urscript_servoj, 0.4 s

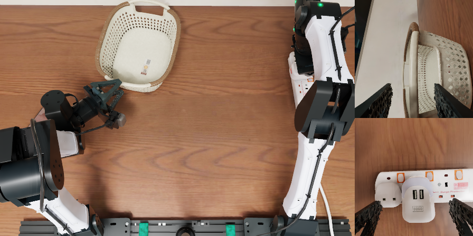R joints -6 143 134 -77 23 82, 489 -376 91, 1 -41 -91, -100 -2 -1, 80. L joints 12 107 30 61 60 98, 384 194 125, 66 -73 -16, -18 4 -98, 45. Camera 36 37 893, 32 -1 -95, 0 -100 1
servoj([-0.0963, 2.4982, 2.3350, -1.3384, 0.3947, 1.4329]) # right
rq_move(36) # right
servoj([0.2041, 1.8742, 0.5214, 1.0722, 1.0443, 1.7114]) # left
rq_move(130) # left

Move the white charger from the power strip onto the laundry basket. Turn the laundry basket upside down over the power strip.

servoj([-0.0991, 2.5238, 2.2782, -1.2851, 0.3901, 1.4389]) # right
rq_move(37) # right
servoj([0.1462, 1.9089, 0.5546, 1.1023, 0.9813, 1.6703]) # left
rq_move(131) # left
